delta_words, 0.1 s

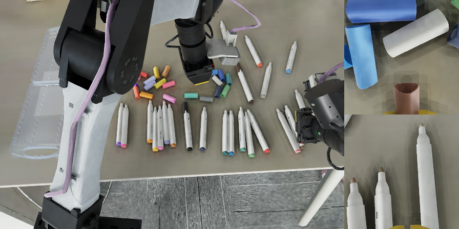R 267 557 334, -2 71 71, 100 -5 7, 3. L 43 581 468, 15 99 0, 17 -3 -99, 10. Camera 606, -4 85 53, 100 4 0

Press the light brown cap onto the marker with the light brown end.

R left 18 down 1 away 28 tipaway 3 ccw 3 tipleft 3 close 1 L right 3 up 63 away 3 tipaway 3 cw 1 tipright 1 close 10
